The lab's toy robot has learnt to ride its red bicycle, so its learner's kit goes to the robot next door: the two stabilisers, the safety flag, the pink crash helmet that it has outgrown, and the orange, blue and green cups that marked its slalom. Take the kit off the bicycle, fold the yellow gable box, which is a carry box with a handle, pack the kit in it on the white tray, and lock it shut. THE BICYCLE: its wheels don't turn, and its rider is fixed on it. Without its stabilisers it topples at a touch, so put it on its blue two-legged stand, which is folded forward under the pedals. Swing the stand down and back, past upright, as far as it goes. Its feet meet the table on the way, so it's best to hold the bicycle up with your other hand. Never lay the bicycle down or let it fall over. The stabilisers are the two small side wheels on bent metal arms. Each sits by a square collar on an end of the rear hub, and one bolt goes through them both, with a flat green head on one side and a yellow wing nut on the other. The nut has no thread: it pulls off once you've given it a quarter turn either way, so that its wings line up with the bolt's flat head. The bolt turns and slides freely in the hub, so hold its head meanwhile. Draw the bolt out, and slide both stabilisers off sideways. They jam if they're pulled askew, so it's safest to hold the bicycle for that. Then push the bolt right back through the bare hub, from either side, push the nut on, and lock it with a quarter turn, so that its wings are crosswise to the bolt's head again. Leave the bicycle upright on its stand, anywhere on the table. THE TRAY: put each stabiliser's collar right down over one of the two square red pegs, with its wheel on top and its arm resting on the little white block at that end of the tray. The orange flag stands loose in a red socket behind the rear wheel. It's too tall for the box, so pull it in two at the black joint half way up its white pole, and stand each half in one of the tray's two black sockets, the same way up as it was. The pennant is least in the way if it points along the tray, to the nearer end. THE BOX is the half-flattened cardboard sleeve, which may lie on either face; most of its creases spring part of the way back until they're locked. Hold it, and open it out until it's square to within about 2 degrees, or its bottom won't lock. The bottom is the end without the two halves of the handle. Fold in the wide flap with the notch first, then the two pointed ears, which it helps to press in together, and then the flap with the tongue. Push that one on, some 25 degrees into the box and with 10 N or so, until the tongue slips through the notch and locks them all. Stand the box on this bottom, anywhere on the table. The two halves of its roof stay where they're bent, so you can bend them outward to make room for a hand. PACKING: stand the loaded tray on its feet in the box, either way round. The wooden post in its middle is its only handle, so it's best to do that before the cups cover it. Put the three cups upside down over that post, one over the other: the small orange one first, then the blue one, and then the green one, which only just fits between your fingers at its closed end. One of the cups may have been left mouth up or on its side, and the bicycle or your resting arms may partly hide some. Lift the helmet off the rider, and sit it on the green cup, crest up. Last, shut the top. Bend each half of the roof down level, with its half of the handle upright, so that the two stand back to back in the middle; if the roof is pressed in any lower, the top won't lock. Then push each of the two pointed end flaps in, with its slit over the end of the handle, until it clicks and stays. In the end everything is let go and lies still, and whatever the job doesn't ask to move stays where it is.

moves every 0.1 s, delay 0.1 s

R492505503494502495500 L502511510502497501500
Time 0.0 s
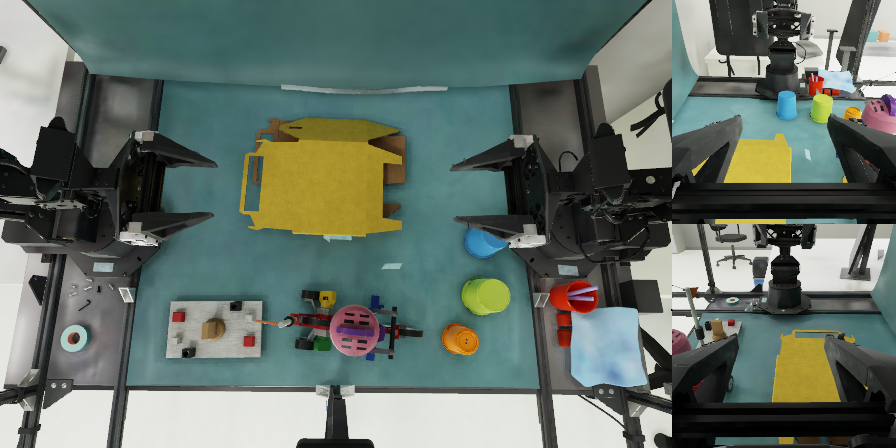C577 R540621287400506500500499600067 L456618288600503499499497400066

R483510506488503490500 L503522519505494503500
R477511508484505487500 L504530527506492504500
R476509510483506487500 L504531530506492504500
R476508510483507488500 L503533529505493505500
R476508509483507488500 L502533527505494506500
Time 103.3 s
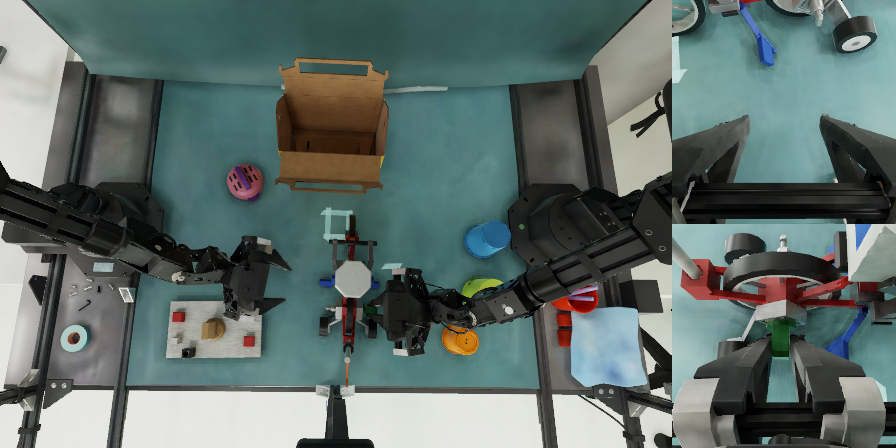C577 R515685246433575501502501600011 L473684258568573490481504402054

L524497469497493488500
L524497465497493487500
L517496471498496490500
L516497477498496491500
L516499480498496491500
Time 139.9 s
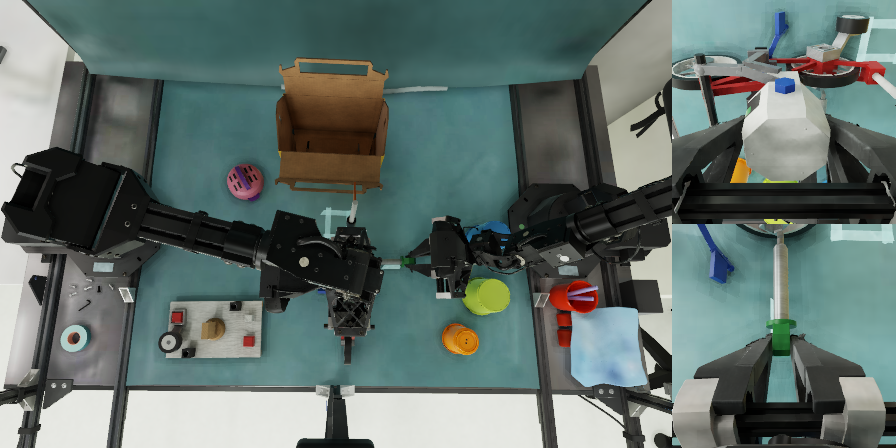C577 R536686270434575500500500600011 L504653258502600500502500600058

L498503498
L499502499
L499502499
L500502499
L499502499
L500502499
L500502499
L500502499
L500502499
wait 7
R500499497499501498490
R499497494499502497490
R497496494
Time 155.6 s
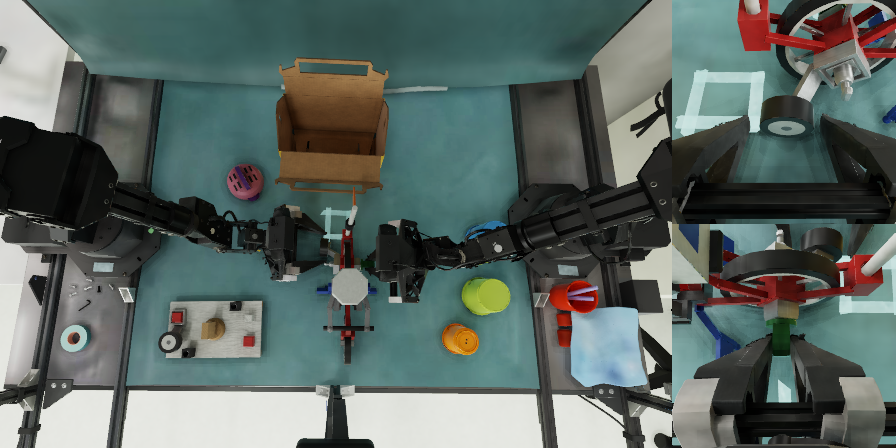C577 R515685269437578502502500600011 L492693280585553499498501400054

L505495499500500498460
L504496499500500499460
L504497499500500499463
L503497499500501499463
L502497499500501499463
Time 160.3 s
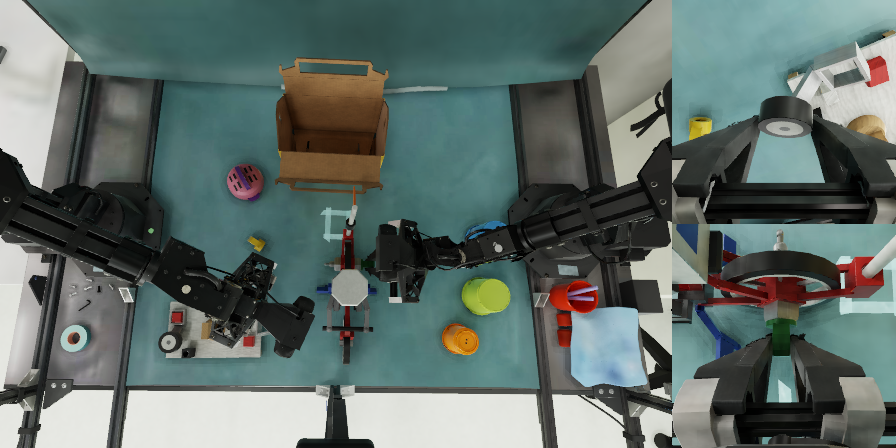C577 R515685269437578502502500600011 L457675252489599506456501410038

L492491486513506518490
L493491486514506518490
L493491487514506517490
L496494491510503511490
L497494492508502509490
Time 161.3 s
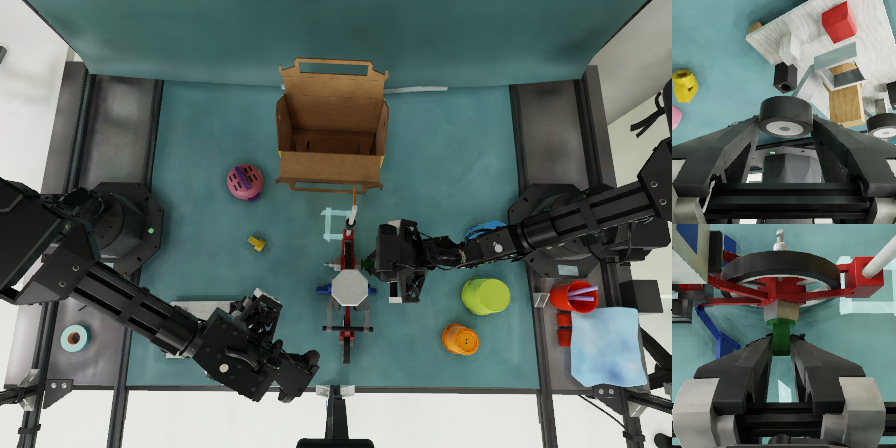C577 R515685269437578502502500600011 L451671245460586533444506417038

L502504498
L502506498502499500490
L501508498
L501506499
L501503499
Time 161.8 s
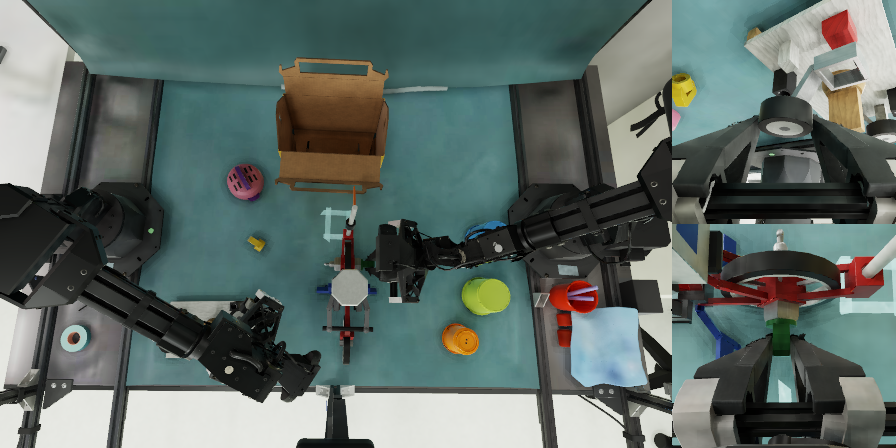C577 R515685269437578502502500600011 L452674245460585534445507417038

hold
hold
hold
hold
hold
hold
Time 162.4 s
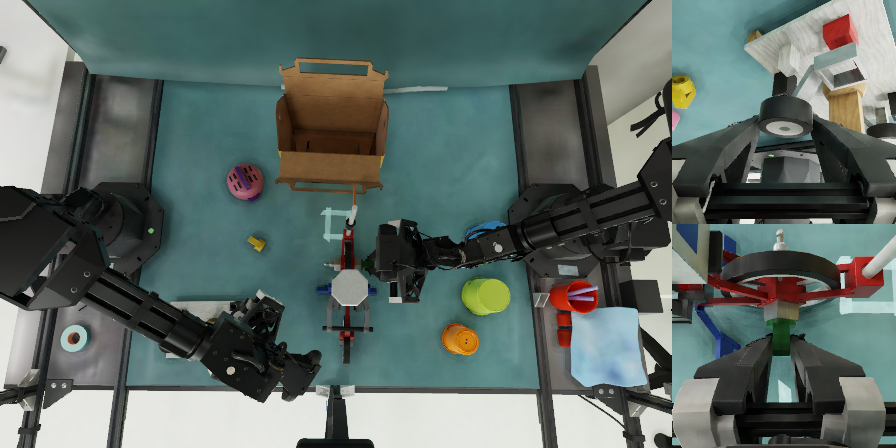C577 R515685269437578502502500600011 L452674245459585534445507417038

hold
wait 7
L500503499
L500506500500501501490
L500509500
L500509500
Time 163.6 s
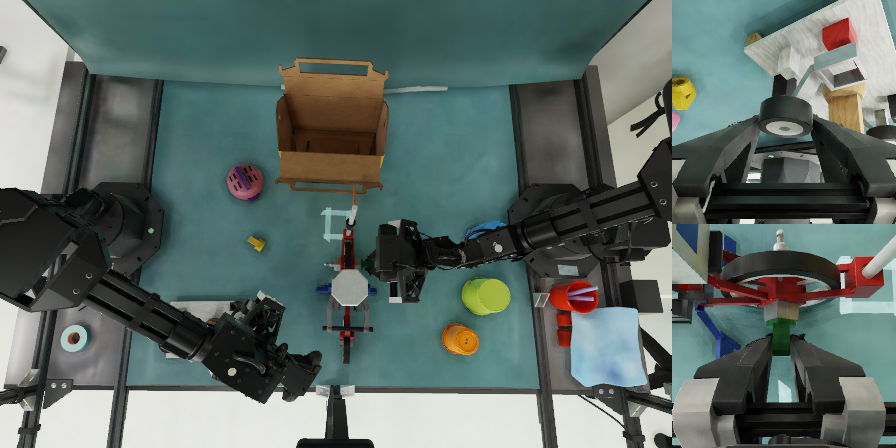C577 R515685269437578502502500600011 L452675245459584535445508417038

L501509500
L500509501
L500510501
L499510502
L499510502500502501490
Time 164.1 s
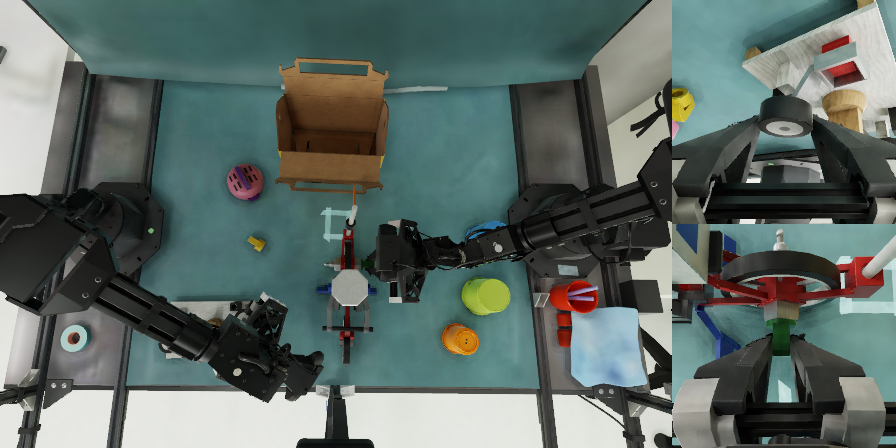C577 R515685269437578502502500600011 L453679244460585535445507417038

L498511503
L498509503
L497506503
L497503503
L496503503
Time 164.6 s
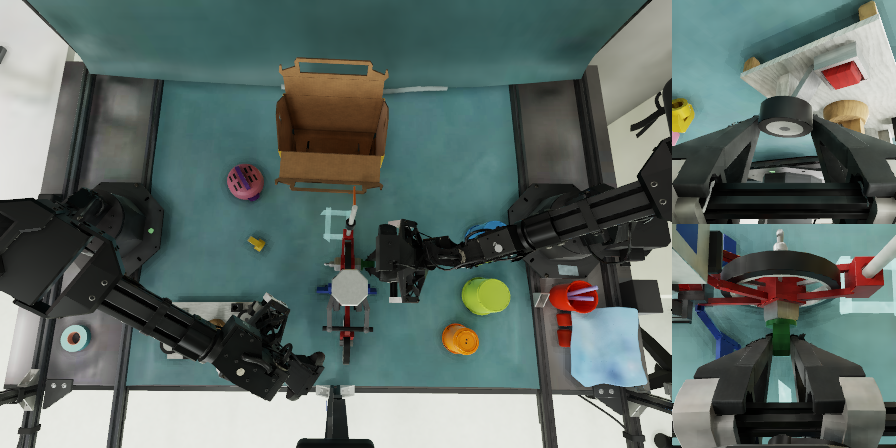C577 R515685269437578502502500600011 L453681244460585535444507418038

L496503503
L497502503
L497502503
L497501502
L497501502
L497501502
L497501502
L498501502
L497501502
L497501502
L499501501500500501514
L500500501500500500513
L499501501500500500512
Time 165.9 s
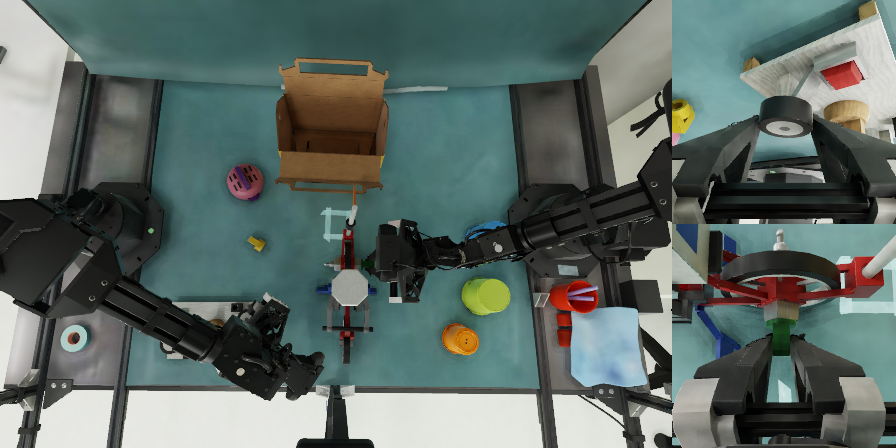C577 R515685269437578502502500600011 L453682244460585535443507418048

hold
L499492502
L499484504
L500478505
L502474505
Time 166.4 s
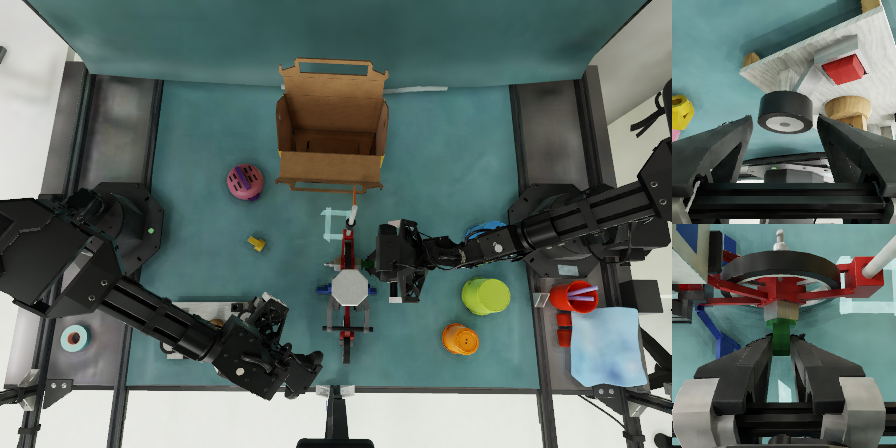C577 R515685269437578502502500600011 L452680245459584536443507418050

L503479505498500497500
L504485506497500497500
L506489517490500493500
L506492528485501489500
L506493537482500485500
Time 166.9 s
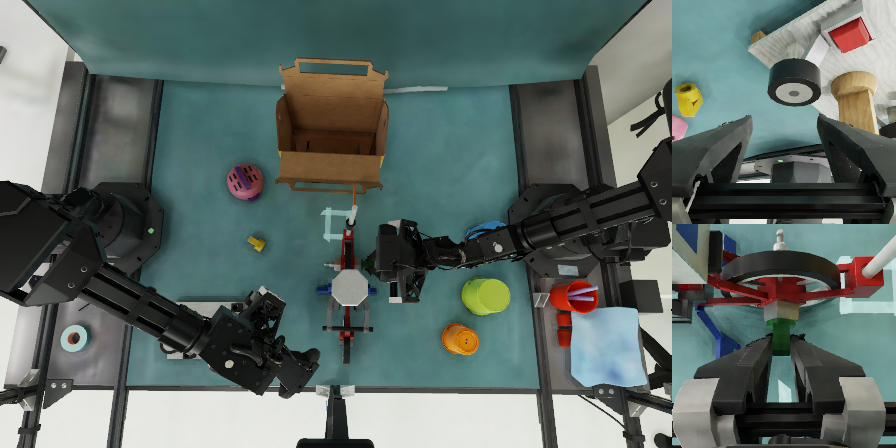C577 R515685269437578502502500600011 L453675250465589530440503420050

L505495539482499484500
L503499538482498484500
L502503536482498484500
L500506534482497484484
L500508533482497483484
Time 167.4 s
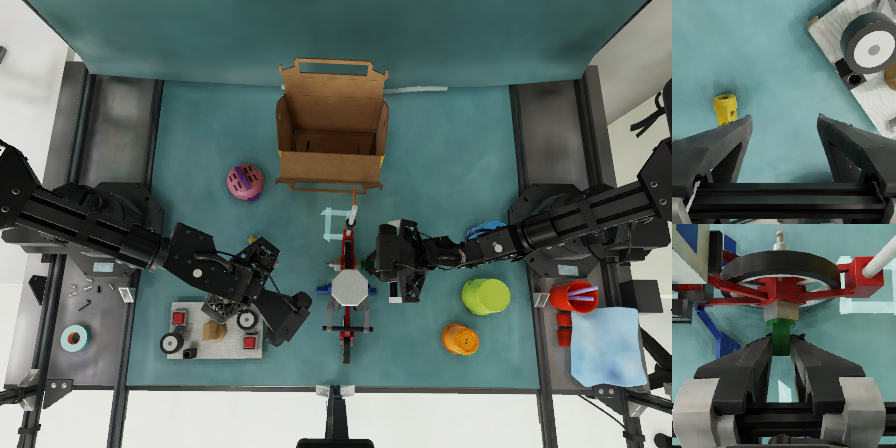C577 R515685269437578502502500600011 L454676266486599504440495420044

L499507532483497482490
L499504532485496481500
L498502527487495481500
L497501523488494481500
L497504516490494483500
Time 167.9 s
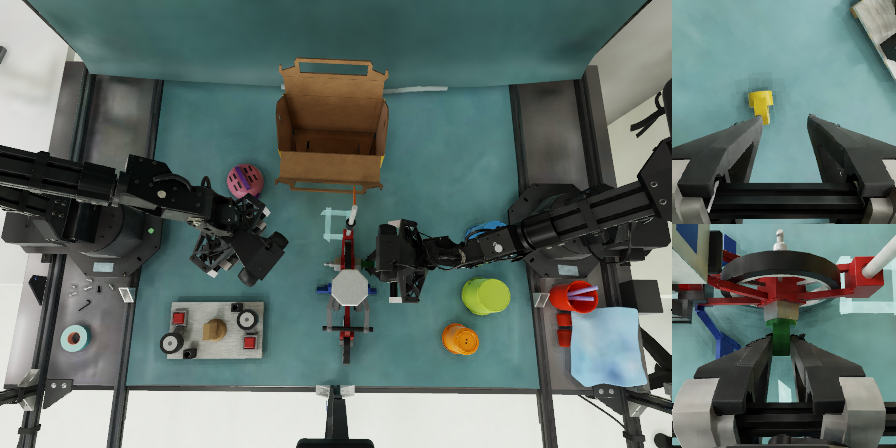C577 R515685269437578502502500600011 L453678279513598483439494421034

L497508512492494484500
L498511508494493487500
L498513507496493491500
L498512506498493494500
L498511505499494495500
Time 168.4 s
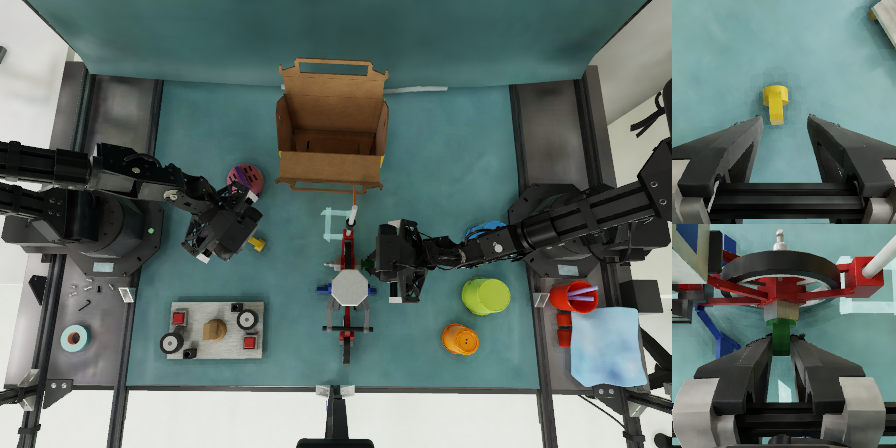C577 R515685269437578502502500600011 L452681282531592477443498418034

L498510505499495496500
L498509505499496496500
L498509506499495497500
L498509505499495497500
L499507505499496499500
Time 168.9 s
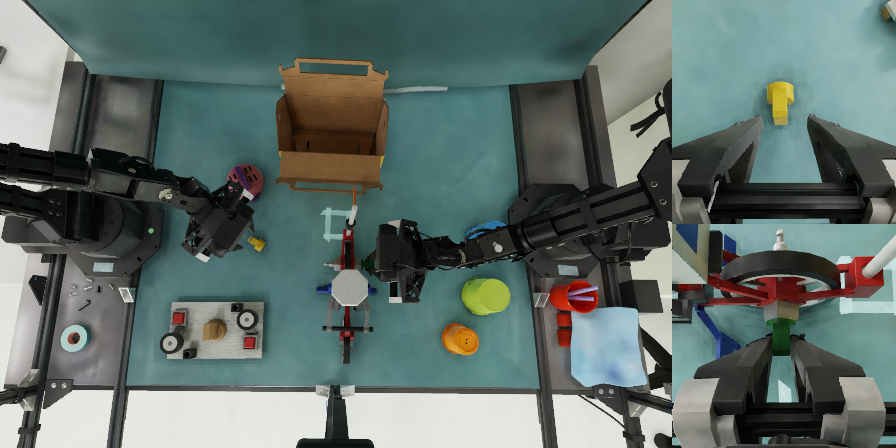C577 R515685269437578502502500600011 L451684283538590477446502416034

L499505504499497500500
L498505503
L498505502
L498504502
L498505502
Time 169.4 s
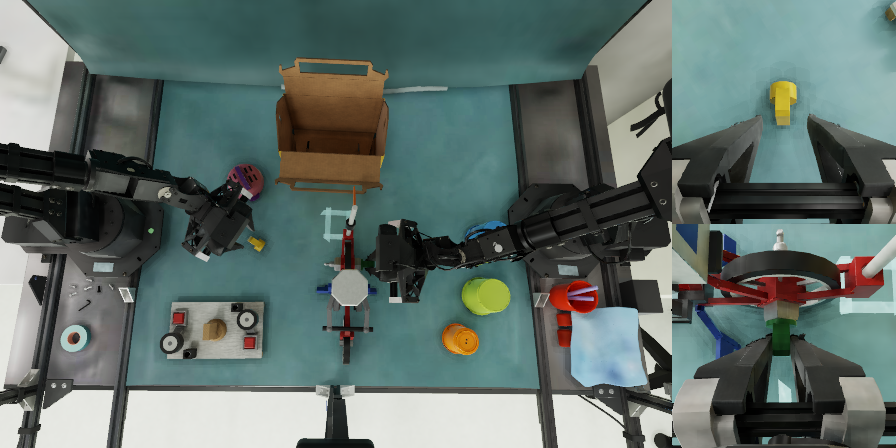C577 R515685269437578502502500600011 L451685284539589477447502415034

L499503502
L499502501
hold
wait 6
L501501501
L502503501499501501500
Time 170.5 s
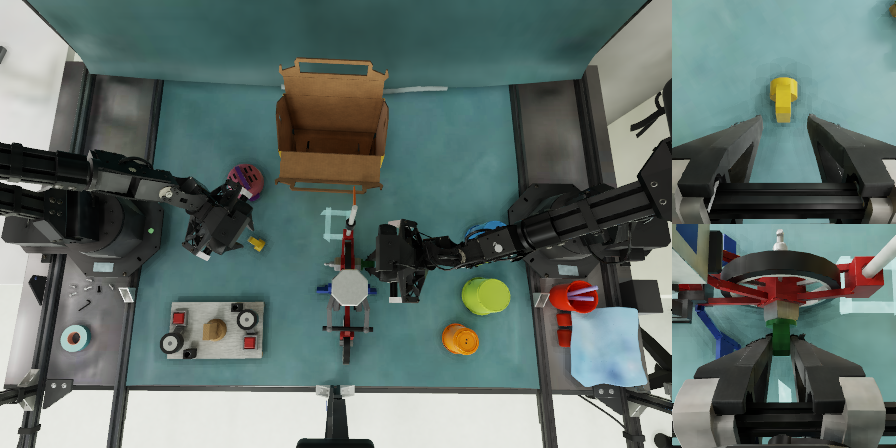C577 R515685269437578502502500600011 L451686284539589478448501415034

L505512499
L509516497
L510513496
L509507496
L507504496
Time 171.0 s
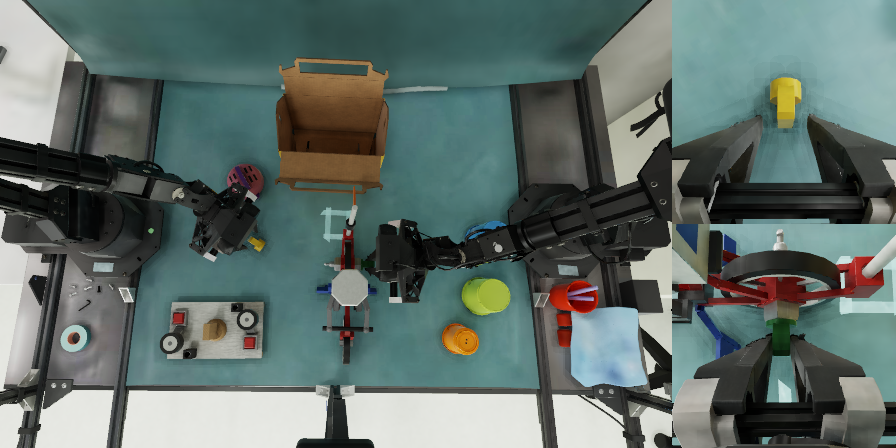C577 R515685269437578502502500600011 L452692284537590477448499414034

L507501497
L506499497
L505497498
L505497498501502498500
L505497498501502498466
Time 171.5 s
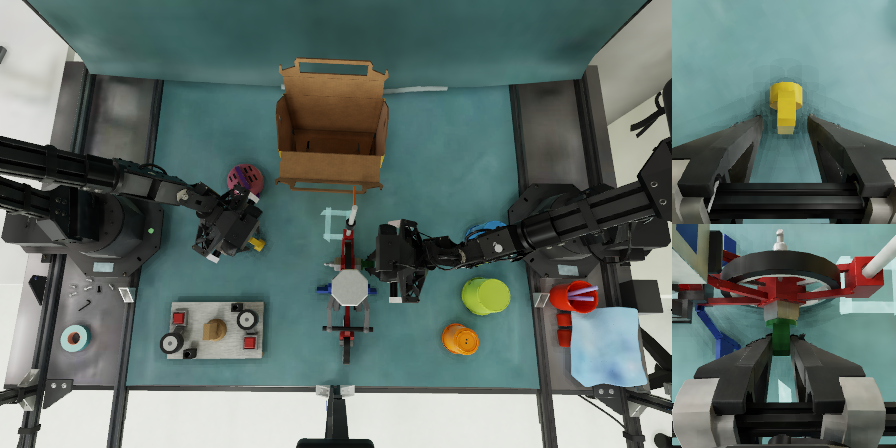C577 R515685269437578502502500600011 L452693284537590477449499414034

L504497498501502498466
L503497498500501499480
L502498499500501499490
L502498499500501499490
L501499500500500499490
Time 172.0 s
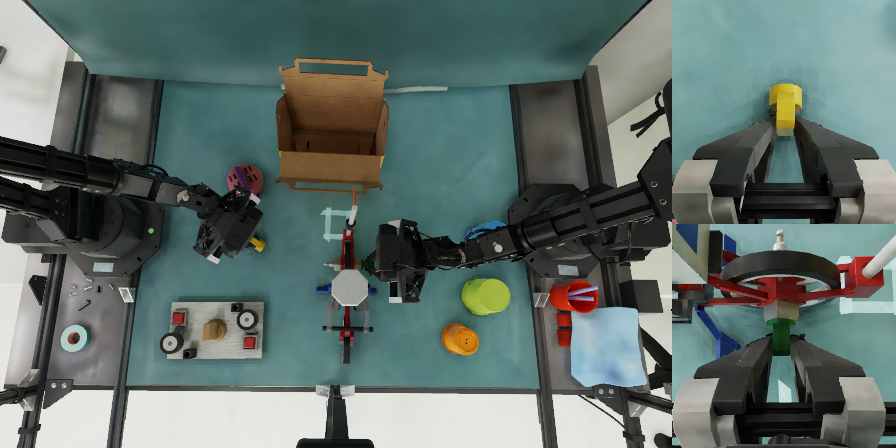C577 R515685269437578502502500600011 L453692283538590477447500415011

L501486500
L501474500
L501478500
L500489501
L500497500
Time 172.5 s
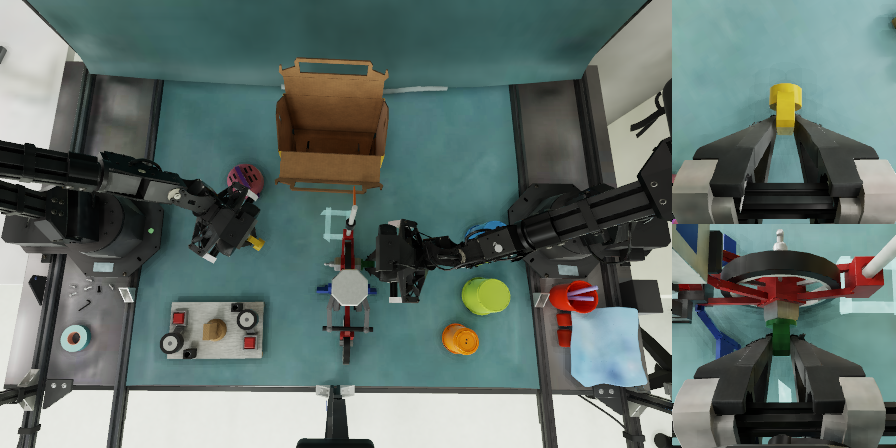C577 R515685269437578502502500600011 L453686283538589477447500415011

L500499500
hold
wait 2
R500500500500500500514 L511499496502494496490
R499500500500500500513 L522499491504488492490
R499499500500500500510 L528499486504485488490
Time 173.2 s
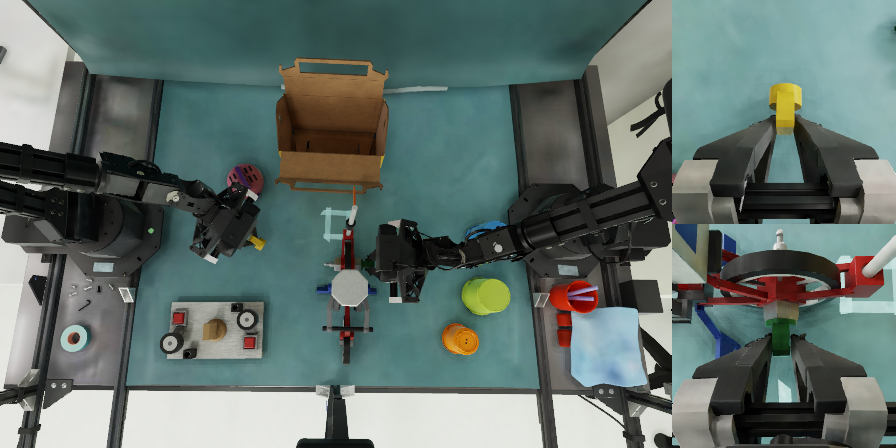C577 R515685269437578502502500600022 L457685282544588481455504411011

L528501485503485487490
R499499500500500502500 L527501487501485486490
R498498500500500504500 L526502488499485487490
R498499500501499505500 L525502489497485487490
R499500499501499506500 L526501489495485486490
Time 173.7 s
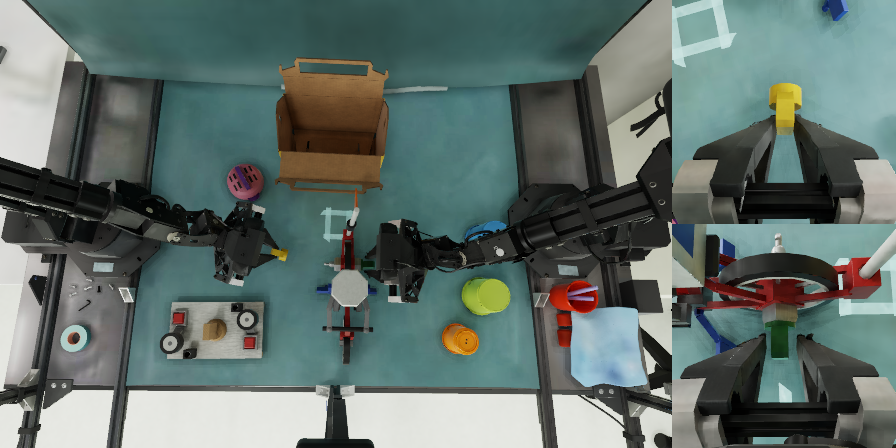C577 R514685269435576502504501600022 L469685275563577493480508402011

R500501499501498504500 L517501493497491490490
R500501498502497504500 L516500493497494491490
R500501497502498505500 L516501494496493491490
R500502498501499505500 L516501493496493491490
R499500497501499506500 L514502495498496493490
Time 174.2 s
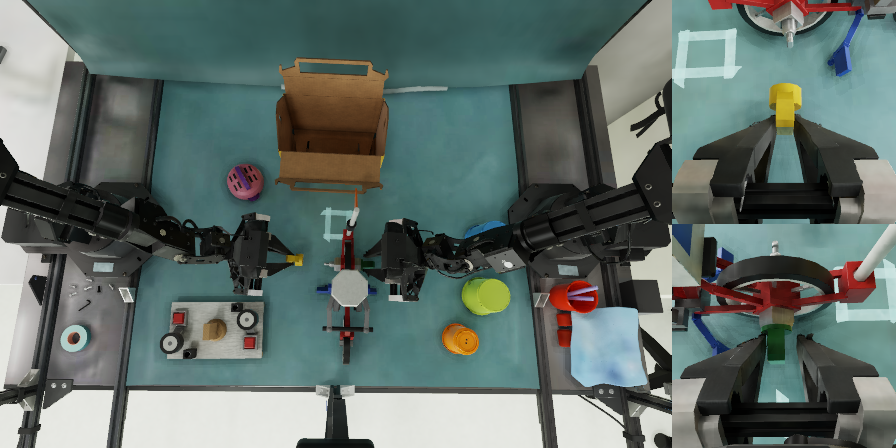C577 R514685269430571502504501600022 L476685272575566497495502400011

R500501498501499505500 L512502497500498496490
R500500498501499505500 L510504499
R500501498500499504500 L509504499500499499490
R500500497500499504500 L508503499
R500500498500499504500 L508504499500499498490
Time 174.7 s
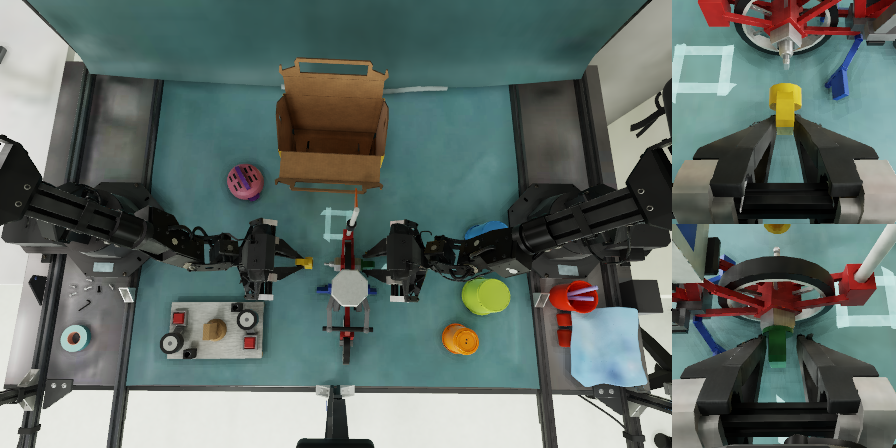C577 R513685269425566502504500600022 L481685270577564499498500400011

R500500498500499504500 L507503500
R501501498 L504502500
R501501498
R501500498
R501500498
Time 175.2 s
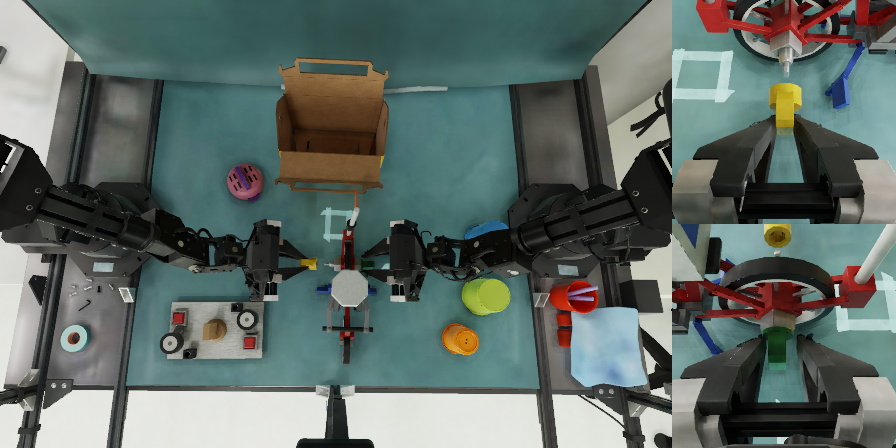C577 R513685269423564502503500600022 L482686270578563499499500400011

R502500498
hold
hold
hold
hold
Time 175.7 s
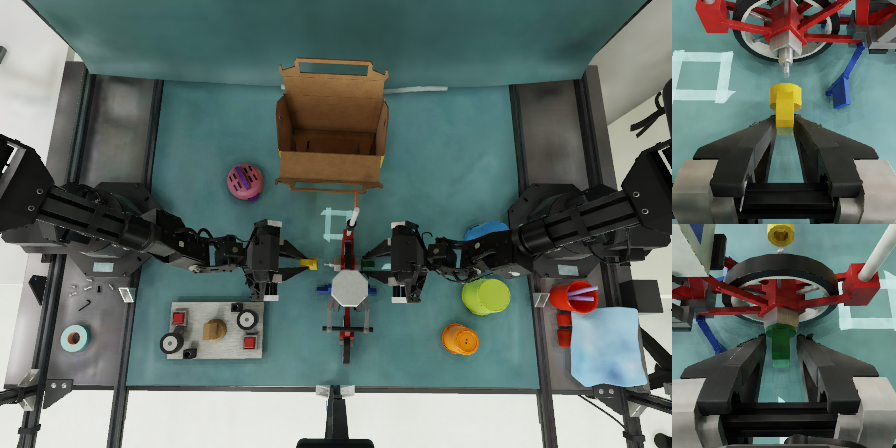C577 R513685269423564502503500600022 L482686270578562499499501400011

R500500500500501500477 L502501500500500501490
R499500500500500500477 L504502499
R499500500500500500488 L506502500
R500500500501499500489 L508501501
R500500500501500500489 L507500501
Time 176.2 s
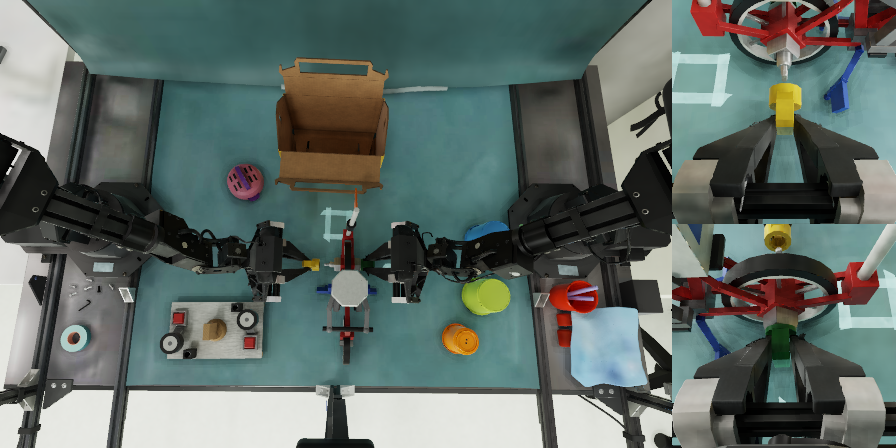C577 R513685269423564502503501600011 L484687269578563499498500400011

L504500502
L502500503
L501500503
L501499503
L501499503
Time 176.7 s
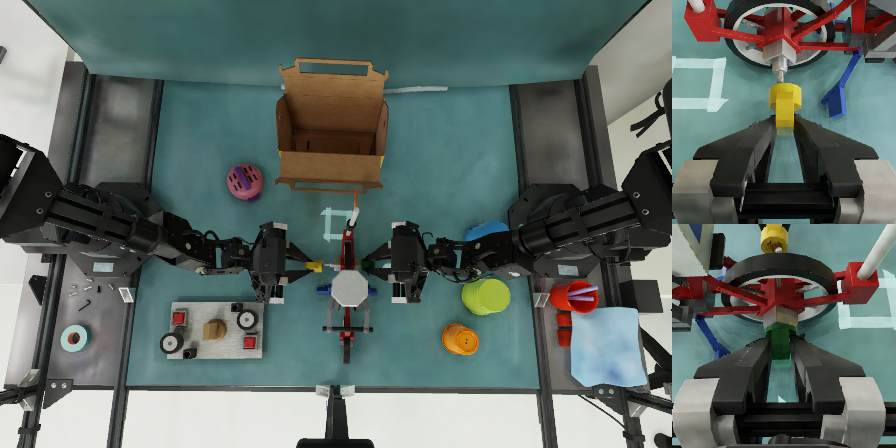C577 R513685269423564503503500600011 L485687269578563498498500400011

L501499503
L500500502
hold
hold
hold
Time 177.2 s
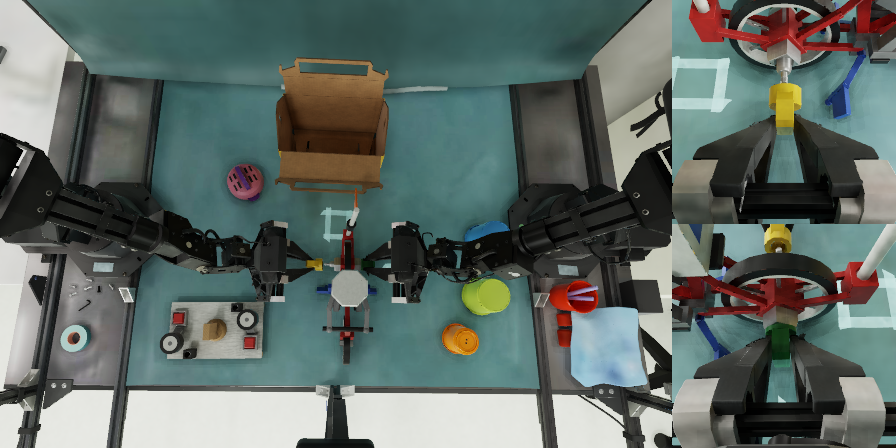C577 R513685269423564503503500600011 L485687270578563499499500400011

L498499500500500501490
L495499501500500502490
L499498501
L503496500
L504496501
L503496501
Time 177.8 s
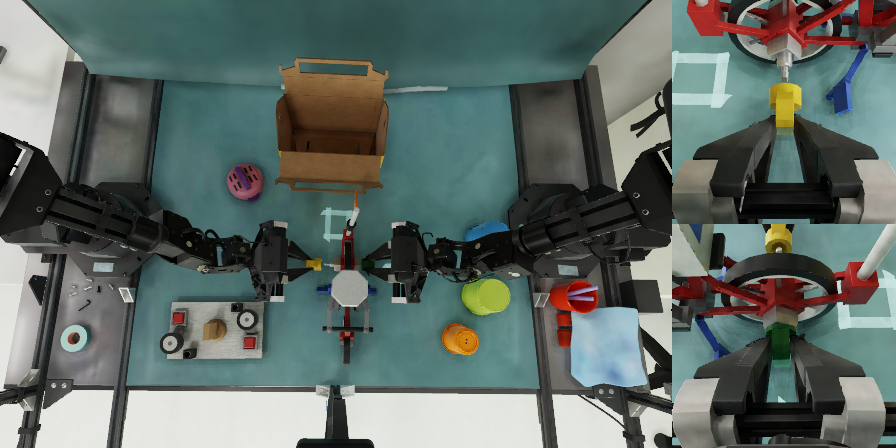C577 R513685269423564503503500600011 L484687270576565499498501400011

L502497501
L501497500
L501497500
L501497500
L501498500
L501498500
hold
L501498500
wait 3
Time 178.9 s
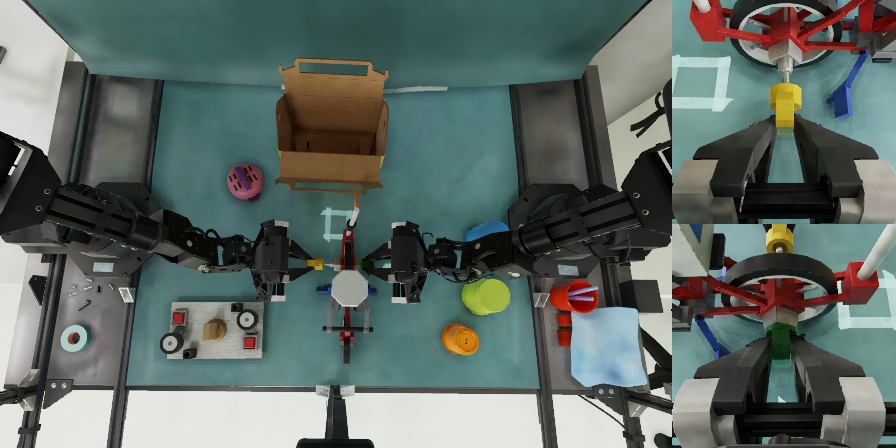C577 R513685269423564503503500600011 L485687270576565499498501400011

hold
L502499499
L504500499
L505499500
L504501500
L505501500
L505502500
L508502500
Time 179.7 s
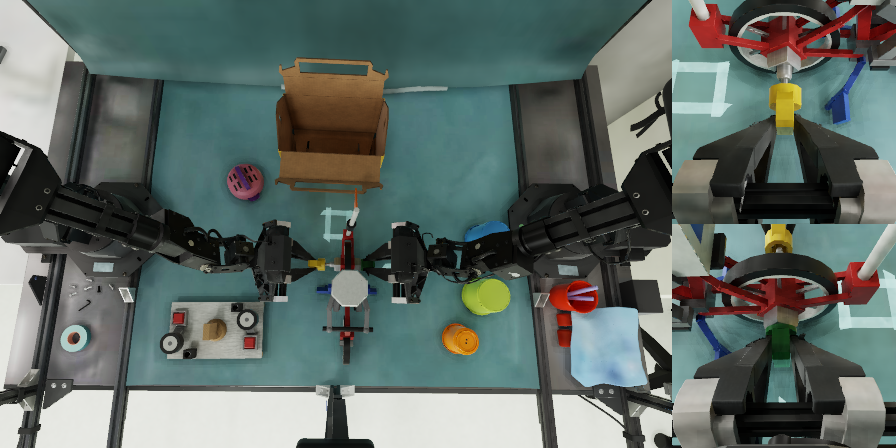C577 R513685269423564503503500600011 L486686270576565499498500400011

L511501501
L512501501
L512501501
L511502500
L508502500
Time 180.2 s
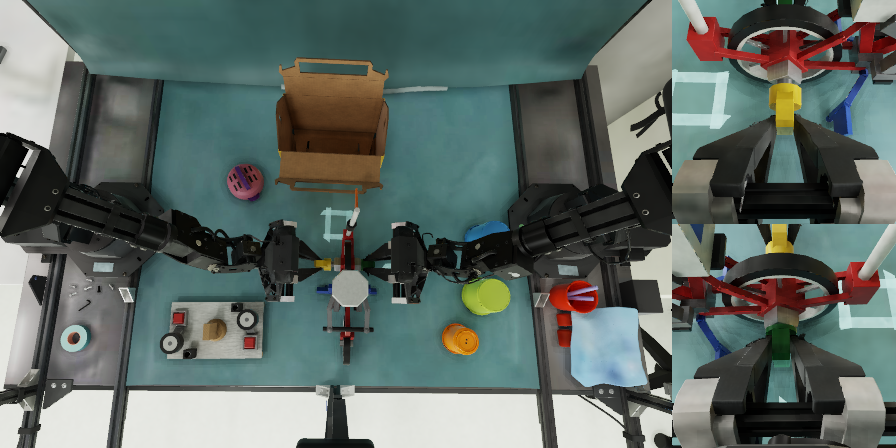C577 R513685269423564503503500600011 L490686270576565499499500400011

L505501500
L504501500
L503501500
L503501500
L503502500
L502501500
hold
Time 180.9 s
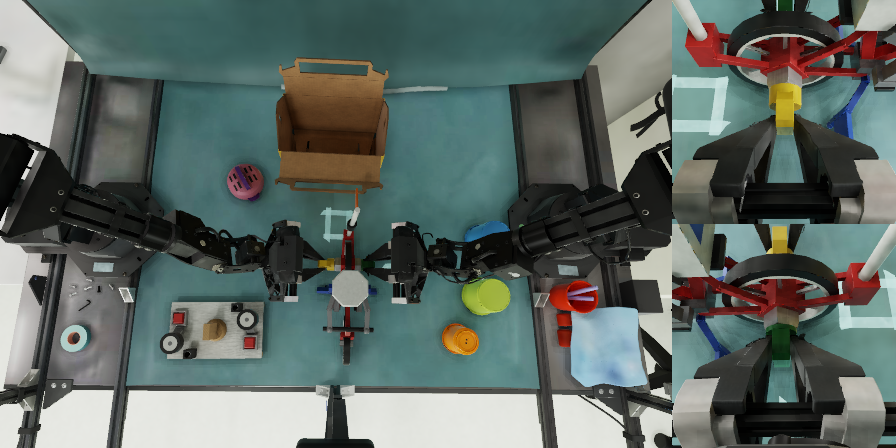C577 R513685268423564502503500600011 L491686270576565499499500400011

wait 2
R496497501500500501490 L504497501500500499490
R493494502500501502490 L507494502500499498490
R493494502 L506495501
R494495502 L506495501
R494495501494501502490 L506495502506500498490
R494494501488500503490 L505496502512500498490
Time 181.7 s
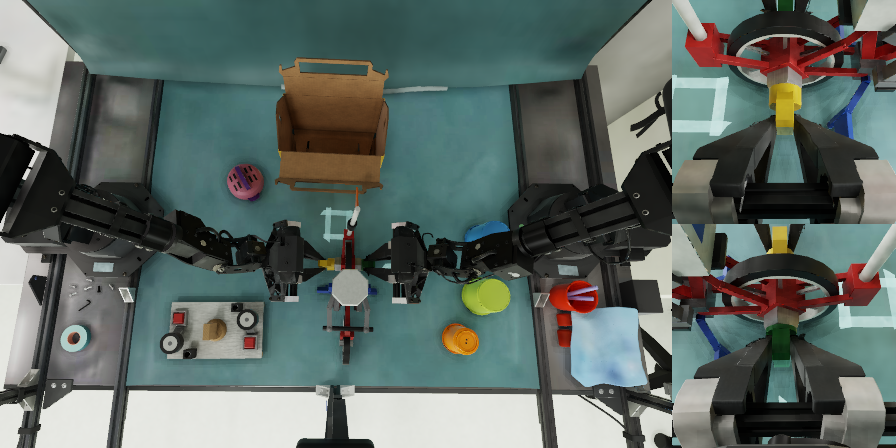C577 R513685268423564502504502600011 L491686270576565500498503400011

R493494502485500503490 L505496502517499497490
R494493503486499503490 L506495502519498497490
R495493503486499503490 L506494501520498497490
R495493503485499503490 L506494501521498497490
R495493503484499504490 L505495501521498497490
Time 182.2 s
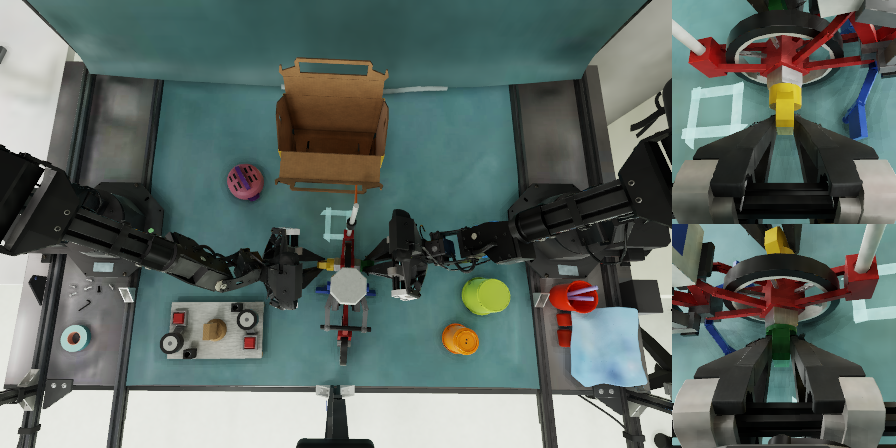C577 R513685268423562486504526596011 L491687271577561519497534406011

R495494504483499503490 L504496501521498498490
R496496504482499503490 L503497501521499499490
R497496503481499503490 L502498500520500499490
R498497503480500503490 L501499500521500499490
R498498503480500502490 L501499500521500499490
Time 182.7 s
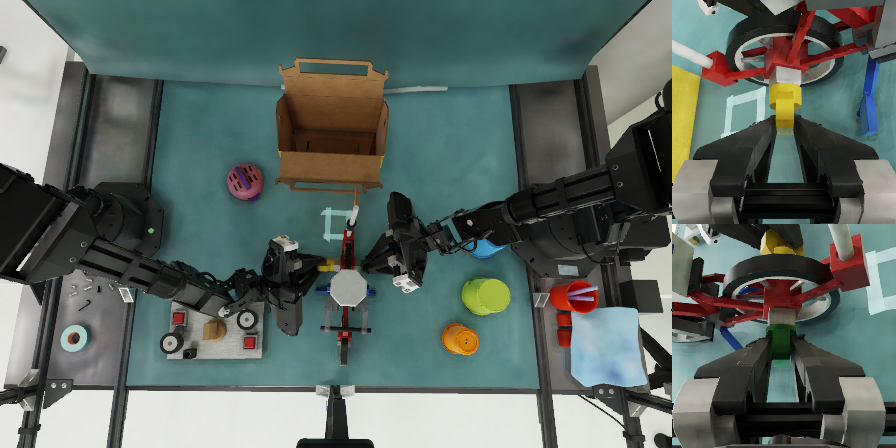C577 R513685267423555469503552585011 L491686272577551539498563423011

R499499503479500501490 L501499499514500499490
R500499503479500501490 L501500498505500499490
R500499503486500501490 L501500498
R500500503494500501490 L501500497
R499500503 L500500498
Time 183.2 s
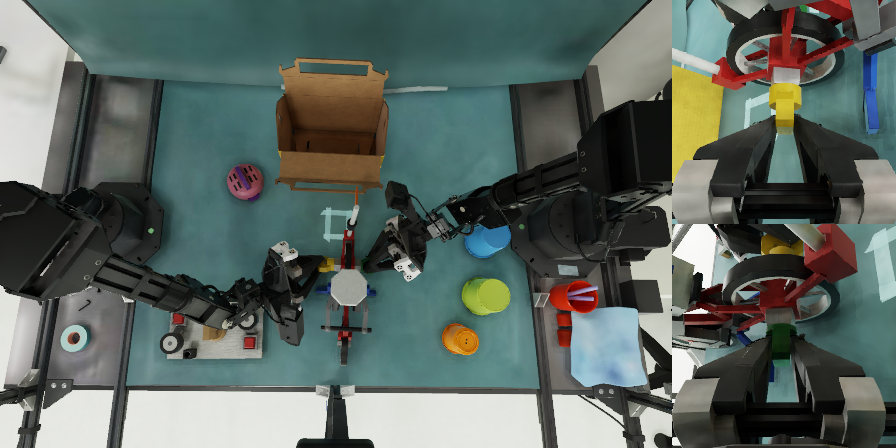C577 R513685267422545456501571570011 L491686272577545546499572431011

R499500503 L500501498
R499500503 L500501498
R499500503 L500500498
R499500503 L500500498
R499500502
R499500503 L500501498
R499500502500501500515 L500500499500501500516
R499500501500501500515 L500500500500500500516
R500500501500500500512 L500500500500500500513
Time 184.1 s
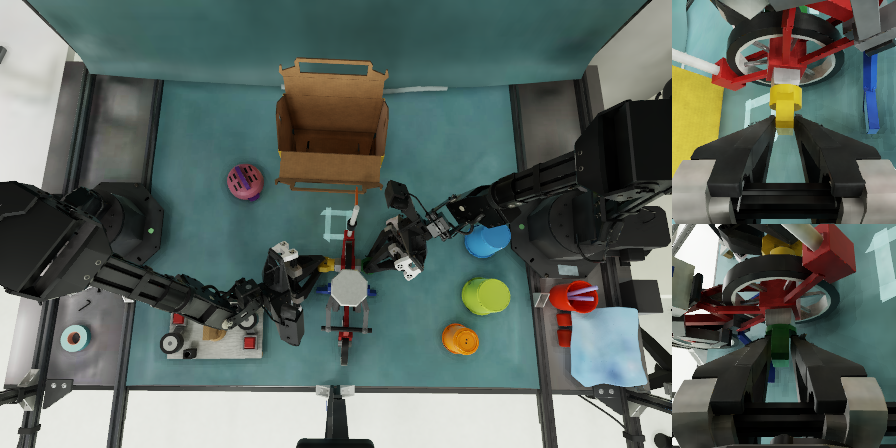C577 R513685267422544456501572570023 L491686271577545545499572431024

L498501501
R502501500 L498495494
R502500500 L497489488
R507497503 L496480480499501500508
R512495505 L496473473498503499508
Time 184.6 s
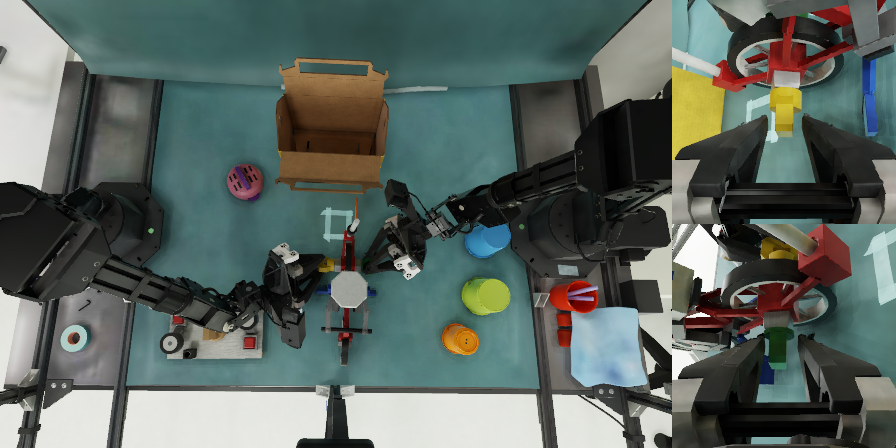C577 R513685268422544455500572570024 L491684269576546546498573431029

R515492508 L496468470495510498505
R516490508 L495466468492516497500
R515491506 L493466469491520498500
R514492505500501500500 L491468469492522498500
R510495503 L492479479495515499500
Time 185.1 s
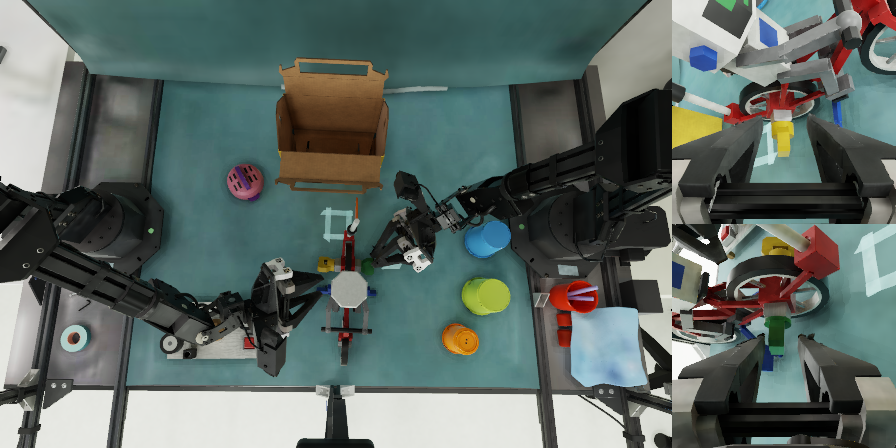C577 R517682271422544456501571570024 L490671257585546527487567427033

R507497502501501500500 L491479481495516500500
R506498501 L490476478494518500500
R504497502503502502505 L490469477493521500500
R502496503506503504505 L491467479494522500500
R501494503508504506500 L496464487494521501500
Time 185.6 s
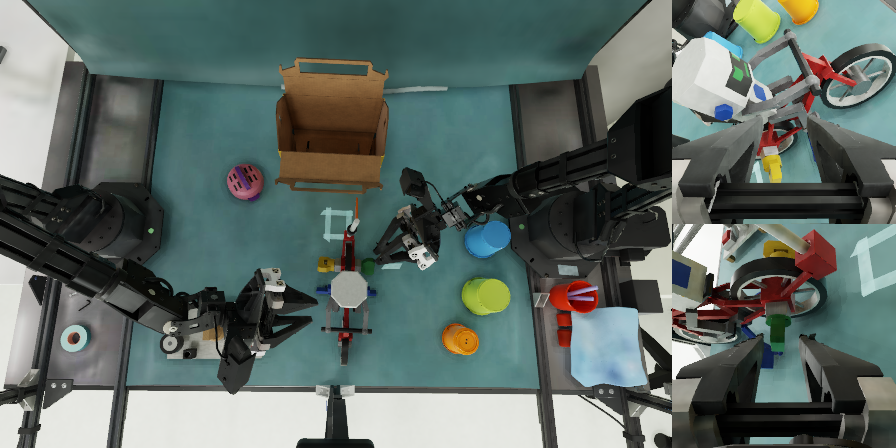C577 R518680273419543460501569572028 L487657245589545494465559427033

R501493501509504506500 L501463493494521502500
R500492501509505506500 L508463502494519504500
R500493502510506506500 L515462508495518505500
R501495501507504504500 L513471508496512504500
R501495501508504504500 L515475512496510507500
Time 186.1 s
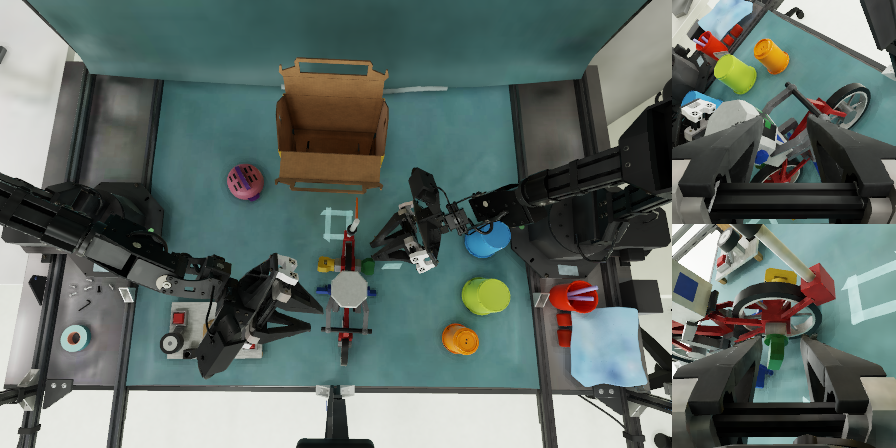C577 R516677274413540471500558581029 L491643247581548468444552436033

R500493503510505505500 L518476515495511510500
R502495501507503503500 L515483514497508508500
R501495501507504503500 L516489519498507511500
R500494502510505503500 L517491517498510515500
R499492502512506504500 L518489519499512519500
